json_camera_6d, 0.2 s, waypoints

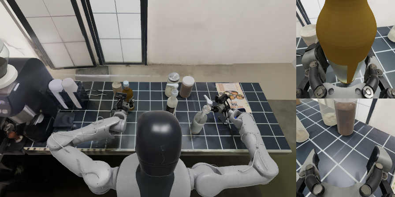R 441 21 1187, -63 -48 61, 77 -52 37, 104. L -140 -13 1172, 18 -71 68, 98 16 -10, 78. Camera 1117, 1 -57 -82
{"right": {"position": [0.441, 0.021, 1.187], "rotation": [-0.139, -0.705, -0.696, 0.767, -0.521, 0.374], "gripper": 0.104}, "left": {"position": [-0.140, -0.013, 1.172], "rotation": [0.035, -0.691, -0.722, 0.982, 0.156, -0.102], "gripper": 0.078}}

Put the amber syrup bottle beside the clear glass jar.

{"right": {"position": [0.442, 0.021, 1.187], "rotation": [-0.140, -0.705, -0.695, 0.768, -0.521, 0.374], "gripper": 0.105}, "left": {"position": [-0.110, -0.034, 1.177], "rotation": [0.043, -0.681, -0.731, 0.975, 0.187, -0.117], "gripper": 0.063}}
